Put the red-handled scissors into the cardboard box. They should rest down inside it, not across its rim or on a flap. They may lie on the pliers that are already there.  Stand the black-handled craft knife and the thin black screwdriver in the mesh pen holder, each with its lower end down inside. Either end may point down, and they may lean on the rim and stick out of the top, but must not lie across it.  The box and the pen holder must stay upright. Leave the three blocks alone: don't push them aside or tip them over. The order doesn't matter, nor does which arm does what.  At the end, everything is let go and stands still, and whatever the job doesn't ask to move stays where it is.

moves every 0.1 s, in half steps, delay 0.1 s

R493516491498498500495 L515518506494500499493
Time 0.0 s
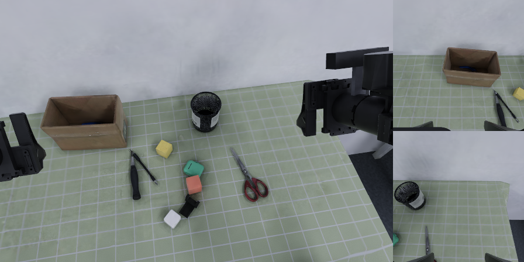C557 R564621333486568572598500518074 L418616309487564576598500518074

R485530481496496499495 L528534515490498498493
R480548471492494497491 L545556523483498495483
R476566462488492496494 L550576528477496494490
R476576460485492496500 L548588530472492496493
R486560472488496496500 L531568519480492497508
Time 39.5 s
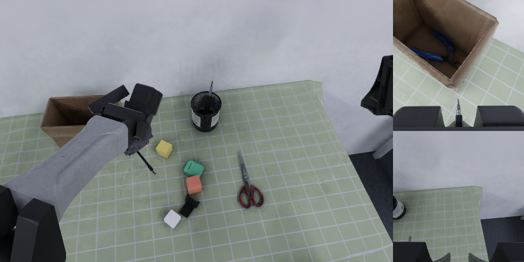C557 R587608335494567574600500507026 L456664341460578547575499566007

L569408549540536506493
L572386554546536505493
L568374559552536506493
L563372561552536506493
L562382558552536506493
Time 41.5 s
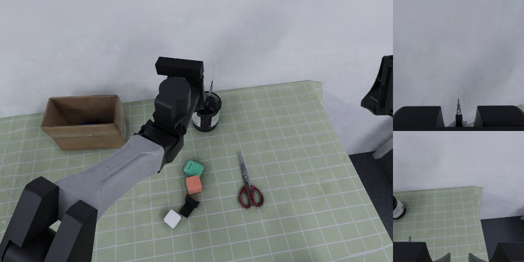C557 R587608335494567574600500507026 L503630375527504596596491474007

L555448521534522501493
L548456516530518501493
L541468512524516502493
L535476510520512501493
L531478507518512501493
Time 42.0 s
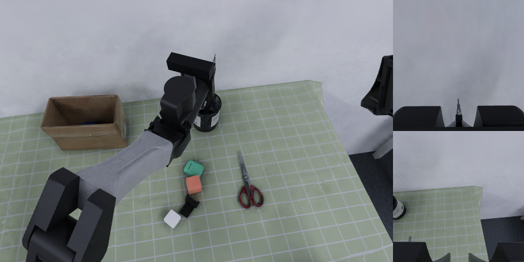C557 R587608335494567574600500507026 L511627379537492593593495463007

L529478507516510501493
L529478507516510501493
L527478506516508501493
L522480503514506502493
L518480499512506502493
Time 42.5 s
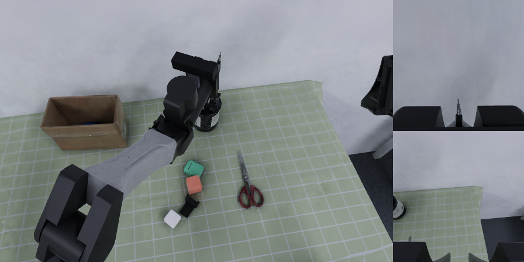C557 R587608335494567574600500507026 L514627381541488590591497459007

L514480498510504502493
L514478498510504500493
L512480498510504500493
L512482498510504500493
L511486498508502499493
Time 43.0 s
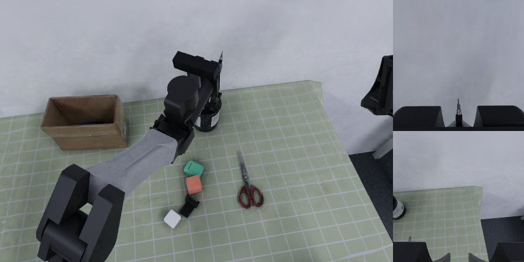C557 R587608335494567574600500507026 L515626382542486590590498457007

L508490499
L504494499
hold
hold
L498502502
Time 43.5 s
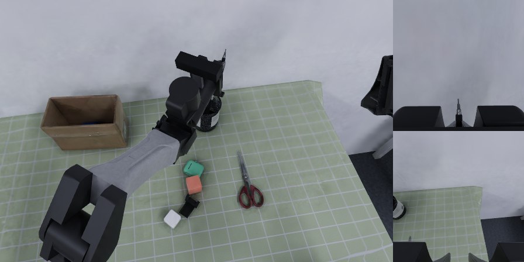C557 R587608335494567574600500507026 L517624381543483589590500456007

L498502502
L498502502
L498502502
L498502502
L498502502
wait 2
L498516500
L498530500496500501493
L496554497
L497574495493500503493
L495588493493500503493
L495590493493500503493
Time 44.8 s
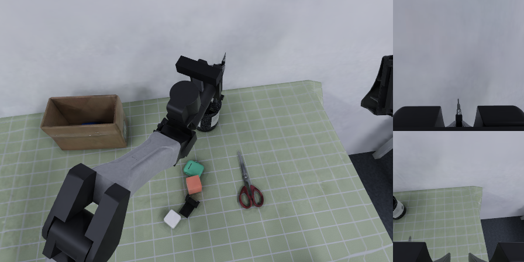C557 R587608335494566574600500507026 L517629381543484589590500456007

L495566493
L495548493
L495534493
L495526493
L495532495
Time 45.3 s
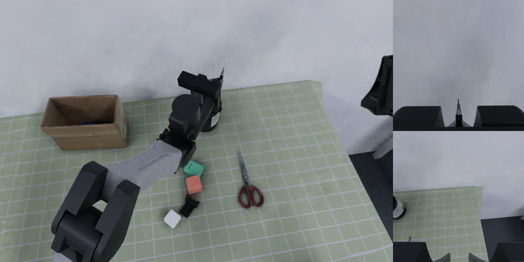C557 R587608335494566574600500507026 L516639381543487589590500456007

L495538495498500502493
L495538495
L495532493
L495530493
L495532495
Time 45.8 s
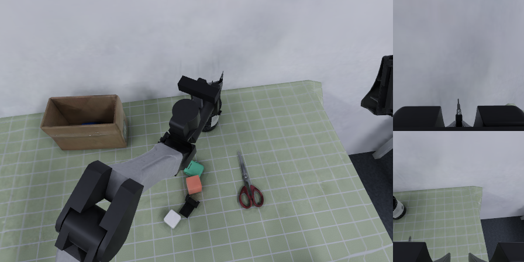C557 R587608335494566574600500507026 L516643381543486589590500456007

L495534495
L495532495
L495526493
L495518493
L495516493
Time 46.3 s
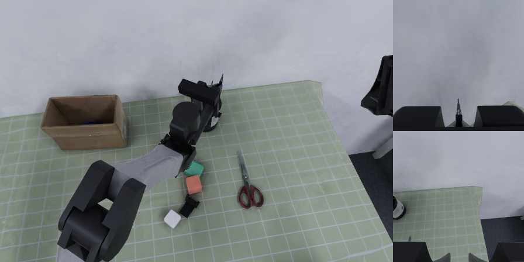C557 R587608335494566574600500507026 L516645381543486589590500456007

L495516495
L495516493
L495514495
L498508498
L498498500
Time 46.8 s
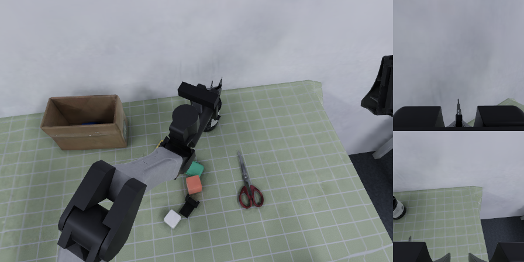C557 R587608335494566574600500507026 L516647380543487589590500456007

L500494500
L500496500
hold
hold
L500498500500500500521
L500498500500500500521
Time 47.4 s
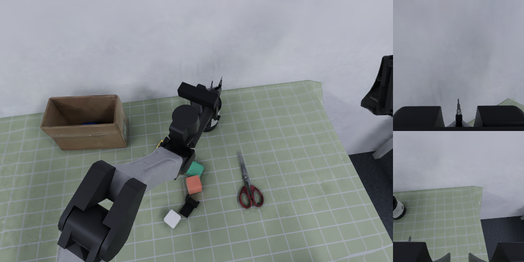C557 R587608335494566574600500507026 L516647380543487589590500456007

L500498500500500500520
hold
hold
hold
L497490495
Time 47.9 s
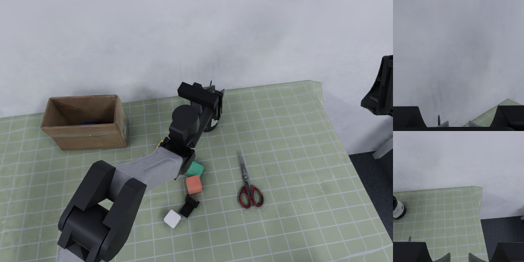C557 R587608335494566574600500507026 L516647380543487589590500456028

L494482489
L488464476
L485438467
L479402456507500495500
L475380452511500494500
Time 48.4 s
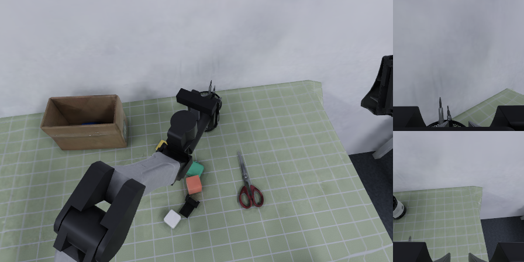C557 R587608335494566574600500507026 L514652376544493590590500456028

L473380441511500494500
L470394433509500493500
L475420425503498496500
L483436418499496496500
L497454417490490496500
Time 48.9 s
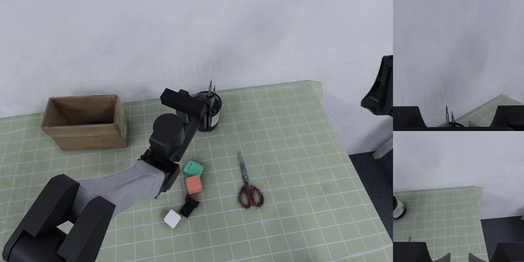C557 R587608335494566574600500507026 L508639365543491590590500456028

L508470414484486497500
L517490416474480500500
L521510418465476503500
L509516443469478503500
L505530442467474505500
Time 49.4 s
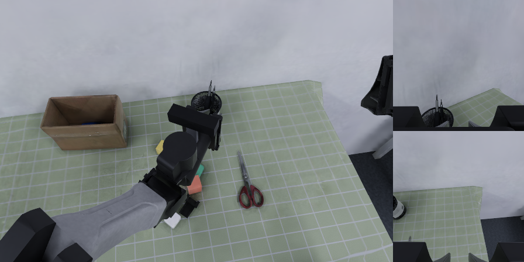C557 R587608335494566574600500507026 L512634347538501593593497462028

L502538438463472504500
L498530449467474505500
L508524438467474503500
L512516435465472503500
L508500449472474500500
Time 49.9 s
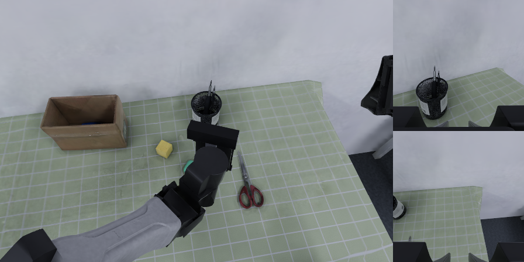C557 R587608335494566574600500507026 L516644336526522594597496475028

L511498441472474500500
L508506436469470501500
L503504446474474500500
L508516438469474501500
L506536434465472505500
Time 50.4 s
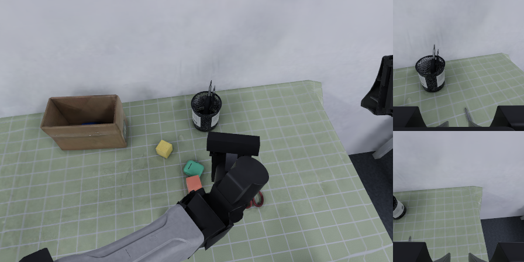C557 R587608335494566574600500507026 L521646325514538591599494487028

L501538445468474507500
L503554440466476509500
L498566439466476511500
L497564443468476511500
L495544457476482508500
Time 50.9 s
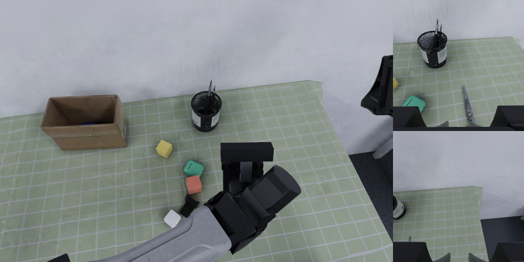C557 R587608335494566574600500507026 L525652315503554584600494500028

L492532462481484507500
L493524468483484505500
L500520474485486504500
L504522472487488504500
L502520472487490504500
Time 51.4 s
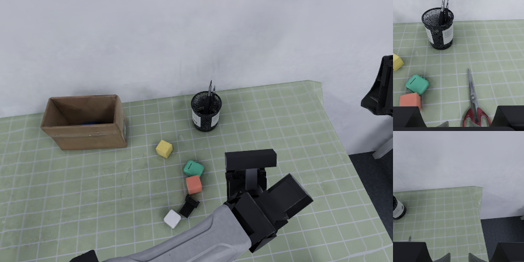C557 R587608335494566574600500507026 L526658309495563578600497509028

L502518476489490504500
L501516478489492502500
L503514480489492502500
L503514480491494503500
L507510483492496501500
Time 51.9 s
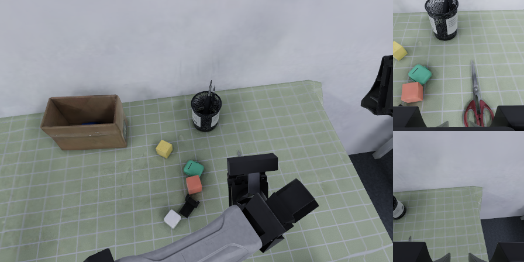C557 R587608335494566574600500507026 L526661306490567574599500514028

L504506485494498499500
L506502489
L506500491
L506500491
L505500493
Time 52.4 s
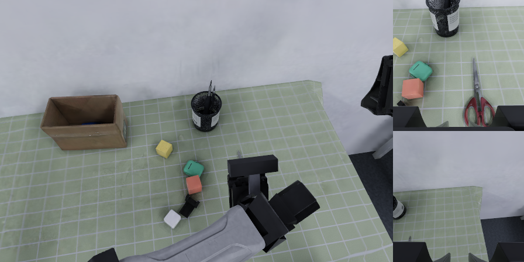C557 R587608335494566574600500507026 L526662305489568573599501515028

L505500493
L505500497
L504500499
L502502498
hold
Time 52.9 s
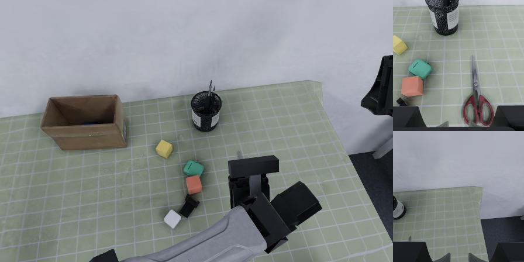C557 R587608335494566574600500507026 L527662304489569572599500515028

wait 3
L505510505
L513518508
L528532517500500500495
L539540522502500500495
L541542523
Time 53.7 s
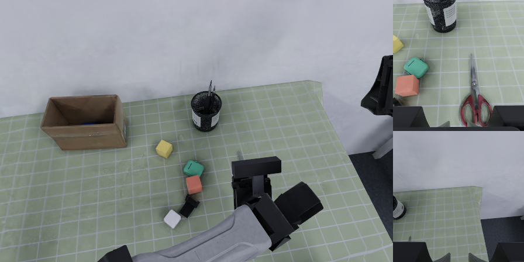C557 R587608335494566574600500507026 L529666306488569571599502515023

L537538520
L524522514
L522514516503498494500
L520512515505498495500
L520506515505498493500
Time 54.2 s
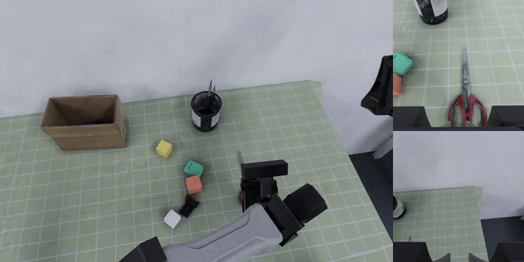C557 R587608335494566574600500507026 L534674308487570571599503515023

L514514512503498494500
L511514510
L511512510
L513512510505500495500
L513510510505500495500
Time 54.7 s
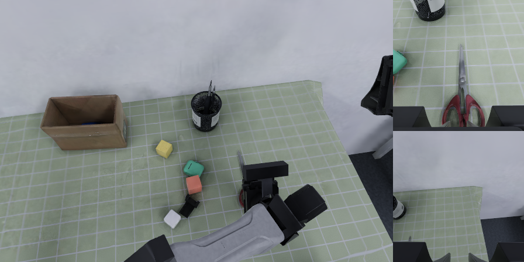C557 R587608335494566574600500507026 L535677308487570571599503515023

L511510510505500495500
L507514507
L505518507
L501516504
L499514504
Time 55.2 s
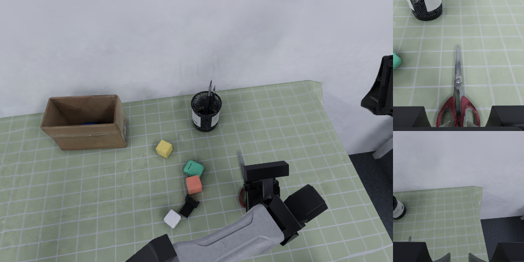C557 R587608335494566574600500507026 L537679309489569572599500515023

L498510502
L498508502
L498508502
L498508502
L496508501
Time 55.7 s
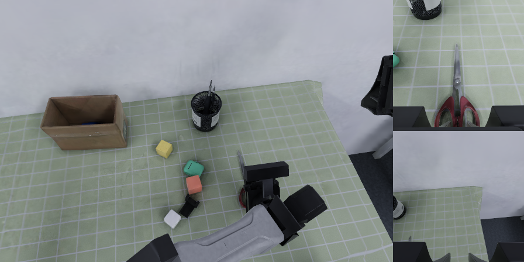C557 R587608335494566574600500507026 L537679310489569572599500515023

L496506501
L498502502
hold
hold
L498500502500500502477
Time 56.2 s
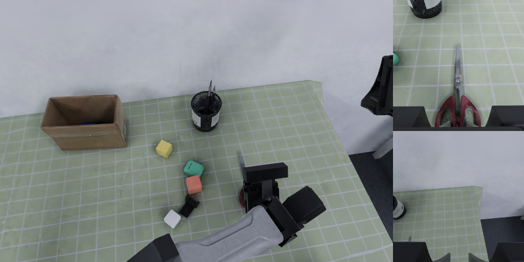C557 R587608335494566574600500507026 L537680309489569572599500515023

L498500502500500502477
L500500502500500502487
L500500502500500502487
L498500502500500502487
L500492500
L500484500
L500460498
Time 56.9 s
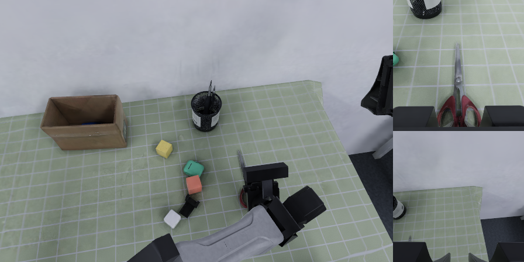C557 R587608335494566574600500507026 L537680310489568572599500515013

L500436498500500498490
L502412498
L502394498
L502404498
L502420498503500494490
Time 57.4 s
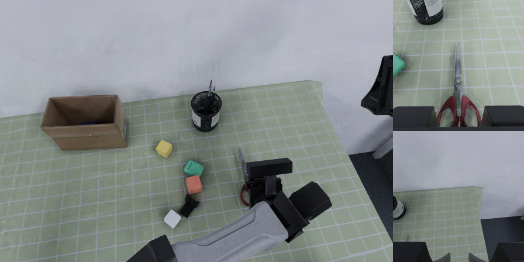C557 R587608335494566574600500507026 L537675309487569571599503515013

L496440497
L496448497503500494490
L502446498503500492490
L504446501504500490490
L506448501504500490490
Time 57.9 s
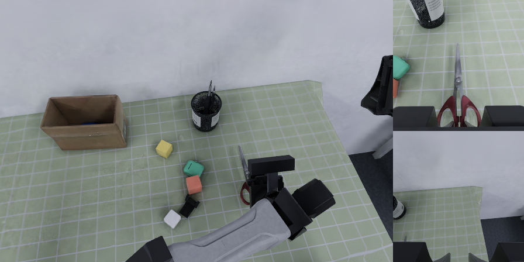C557 R587608335494566574600500507026 L536672309486570570599504515013

L508456503504500490490
L508472503503500492490
L504494501
L502510500
L500514498
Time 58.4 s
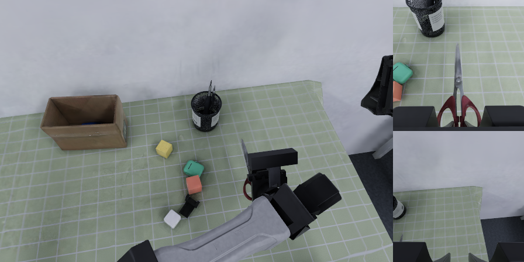C557 R587608335494566574600500507026 L537664310489568572599499515013

L500514498
L500514498
L500514498
L500514500
L500514498
L498512498
L498512498
L498510498
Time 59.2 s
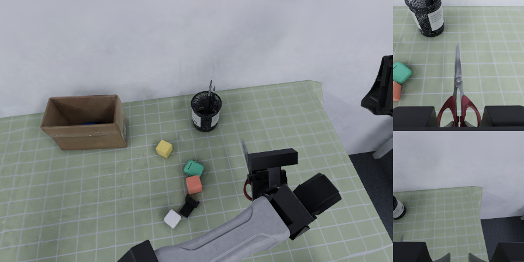C557 R587608335494566574600500507026 L537664310490568572599499515013

L500508500
L500508500
L500508500
L483492505500494498490
L468478511501488496490
L436448520502478490490
L414408531503470482490
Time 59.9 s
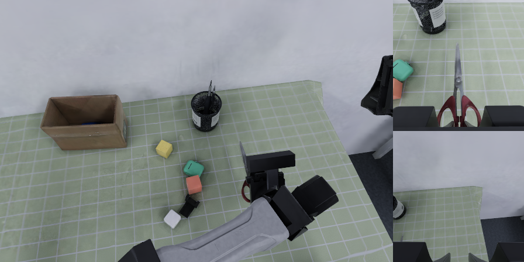C557 R587608335494566574600500507026 L536667309488569571599500517013

L392372542506462475490
L421378536510470475490
L424382531510470475490
L419396524505470479490
L404402519503468482490
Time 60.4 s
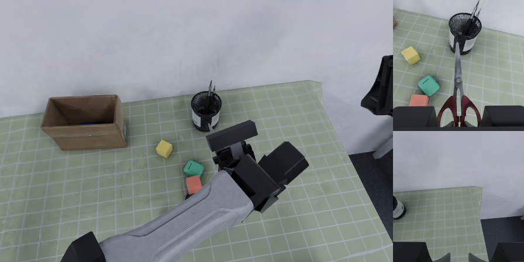C557 R587608335494566574600500507026 L520651317482569570593488536013

L389394521501464480490
L378384529503460478490
L386394527503462478490
L403404523505466479490
L420420518505472479490
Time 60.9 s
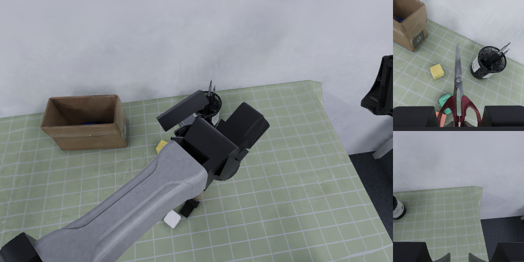C557 R587608335494566574600500507026 L501637324473571565580479556013

L422434518505472481490
L422440522505472479490
L423440524507472479490
L418444532510470477490
L418446534510470477490
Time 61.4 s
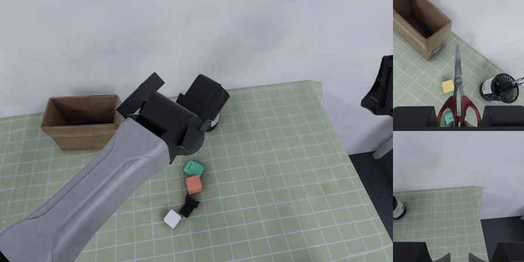C557 R587608335494566574600500507026 L488633329468573560568473568013

L420450534512470478490
L419454536512470478490
L421456536512470476490
L425456539514472476490
L425454541514470476490
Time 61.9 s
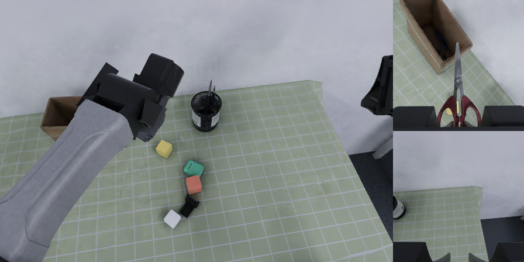C557 R587608335494566574600500507026 L469633338463577552548467581013

L426454545516470476490
L430458548516470478490
L428476545509470479490
L428490545505472481490
L431500540503474482490
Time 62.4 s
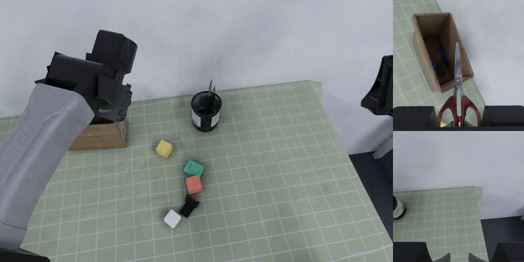C557 R587608335494566574600500507026 L454628347463577551526456586013

L450500522500480486490
L459496516500482488490
L466490513502484490490
L467490515502486490490
L468494509499488492490
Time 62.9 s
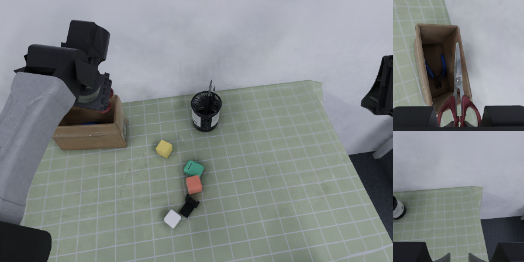C557 R587608335494566574600500507026 L444629353462580547511454588013

L466496509499488494490
L469496505499490494490
L475494502499490494490
L479494503499492494490
L479492505501492496490
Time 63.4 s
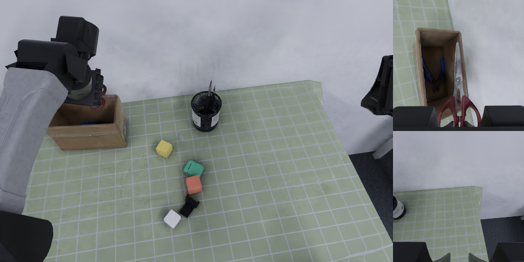C557 R587608335494566574600500507026 L439629356463581545505453588013

L479494503501492496490
L484494499498494498490
L488494498498494498490
L490492496
L491494494
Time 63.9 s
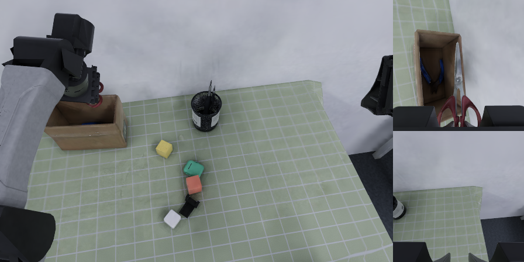C557 R587608335494566574600500507026 L438629357463582544502453588013

L491494494
L493492495
L492494497
L494496497
L496498499
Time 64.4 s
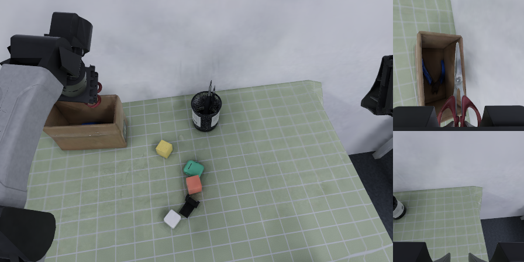C557 R587608335494566574600500507026 L437629357462582543500453589013

hold
hold
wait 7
L498512502498500498490
L495524505497500493490
L491548509492498489490
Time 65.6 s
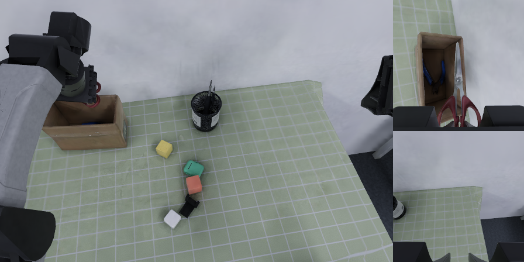C557 R587608335494566574600500507026 L437629357463582543500454589013

L488570514488498484490
L489584517487498482490
L493588517485498479490
L497580516487498480490
L499566518491498480490
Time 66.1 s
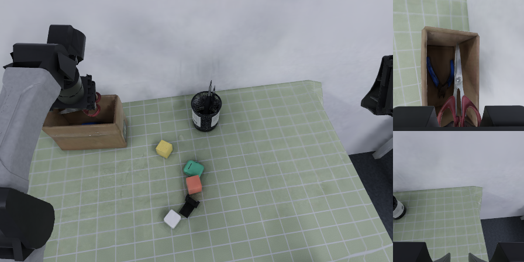C557 R587608335494566574600500507026 L433642358470589534493463593013

L501536516496498485490
L501518516500500486490
L502510514502500488490
L501514508500500490490
L501518506497500491490
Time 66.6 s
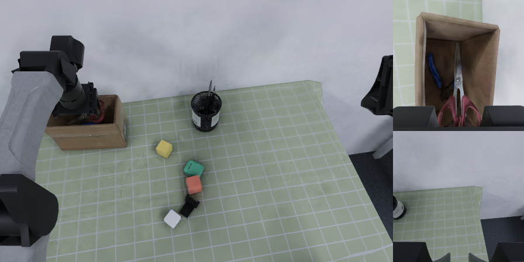C557 R587608335494566574600500507026 L432651360477593529489468594013

L501520506497500493490
L501516506497500493490
L500514502497500495490
L498514502497498495490
L498516500495498495490
